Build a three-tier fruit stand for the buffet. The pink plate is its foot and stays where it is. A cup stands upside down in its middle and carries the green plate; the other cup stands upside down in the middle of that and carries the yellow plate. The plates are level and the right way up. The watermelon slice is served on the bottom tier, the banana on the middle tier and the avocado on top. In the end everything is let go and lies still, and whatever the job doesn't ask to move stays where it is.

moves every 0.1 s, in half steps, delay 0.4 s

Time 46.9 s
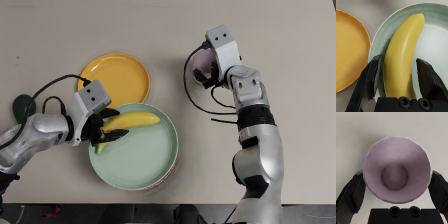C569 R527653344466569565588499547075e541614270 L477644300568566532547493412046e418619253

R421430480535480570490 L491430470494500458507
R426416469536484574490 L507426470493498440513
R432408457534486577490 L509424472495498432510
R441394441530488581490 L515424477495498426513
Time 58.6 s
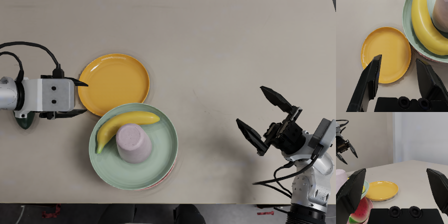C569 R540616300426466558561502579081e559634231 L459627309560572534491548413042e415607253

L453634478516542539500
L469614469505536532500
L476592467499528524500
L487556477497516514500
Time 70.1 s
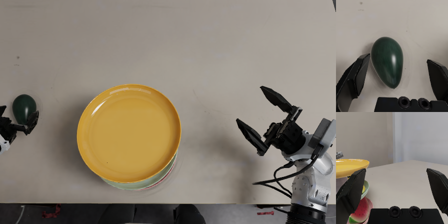C569 R540616300426466558561502579081e559634231 L410656313506556583599506489075e418631231

L502488506
L502490506
L502490504
L502492504
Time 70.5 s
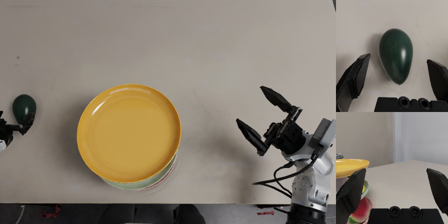C569 R540616300426466558561502579081e559634231 L407658312504559581600499496075e418632232

L502494502
hold
hold
hold
hold
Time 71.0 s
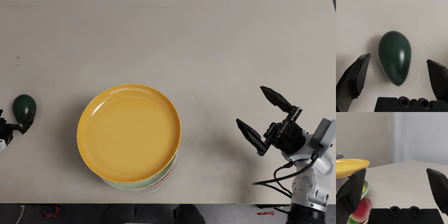C569 R540616300426466558561502579081e559634231 L407657312504558581600499495075e418632233

L495512514500502500500
L491524528500504500500
L494542534
L495554530
L499554526
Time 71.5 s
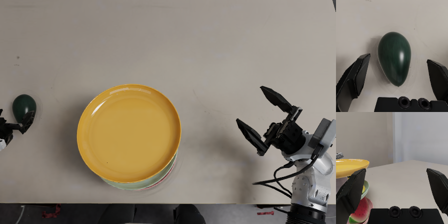C569 R540616300426466558561502579081e559634231 L407657313504557582600499495075e418632233

L503550520
L502534510
L504520504
L506510500496504502470
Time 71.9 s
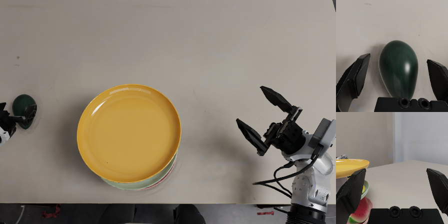C569 R540616300426466558561502579081e559634231 L406662319505556583600499494075e420632239

L508506500498504500470
L508504502498502500482
L506504502498502500489
L506504500498502500489
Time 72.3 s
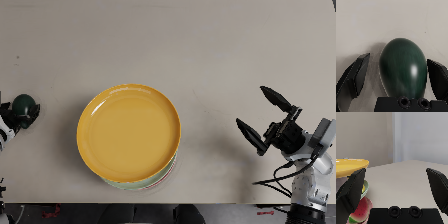C569 R540616300426466558561502579081e559634231 L406666321505557582600499495070e421633242

L504504500500502500489
L502504500
L502504500
L500504498
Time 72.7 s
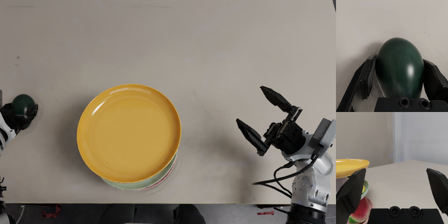C569 R540616300426466558561502579081e559634231 L406667321505558582600500494057e421633242

hold
hold
hold
hold
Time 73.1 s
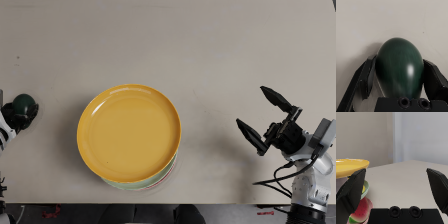C569 R540616300426466558561502579081e559634231 L406667321506557582600500493057e421633242

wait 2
L500476498
L500448498
L514426497500506498490
L524410501508514496490
L550408492508528490490
L567402485509540486490
L583394482511548481490
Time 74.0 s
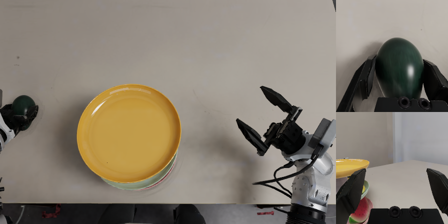C569 R540616300426466558561502579081e559634231 L407664320507560580600499492057e420632241

L589394480513552479490
L593394478513556479490
L593392476511558479490
L597390473513560477490
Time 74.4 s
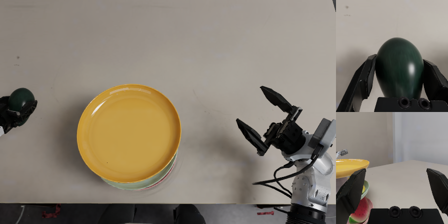C569 R540616300426466558561502579081e559634231 L415650318524557578597494475057e416627240

L599394469511562477490
L602404463509564480490
L604406461509564482490
L610422455508564490490
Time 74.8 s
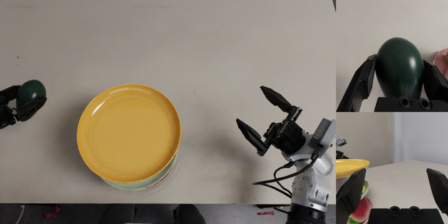C569 R540616300426466558561502579081e559634231 L431633314555548568582485444057e414620241

L614432449508562496490
L621456440508558508490
L627476436509554514490
L623508432511544528490
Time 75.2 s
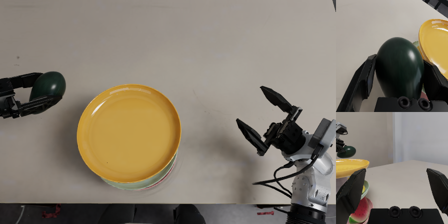C569 R540616300426466558561502579081e559634231 L450616309583536543552481417057e414614248

L615530435514536535490
L590544446514524535490
L566544459511514531490
L533528478507504520490
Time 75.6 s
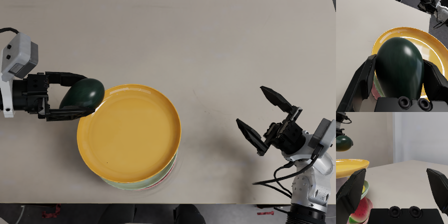C569 R540616300426466558561502579081e559634231 L472608299591539514520488403057e418611257

L514508491504500508490
L502496502
L502490502
L502490502
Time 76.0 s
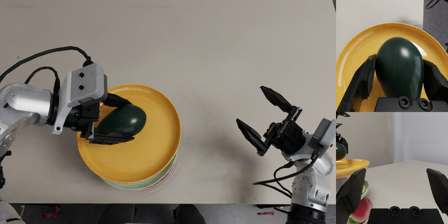C569 R540616300426466558561502579081e559634231 L488616289583556504506497400057e423610264

L502490502
L500490504
L500492502
L500494502
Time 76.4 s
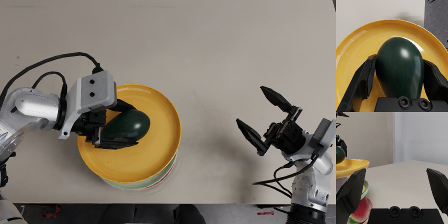C569 R540616300426466558561502579081e559634231 L488617288581559504507497400057e424610265

hold
hold
hold
hold
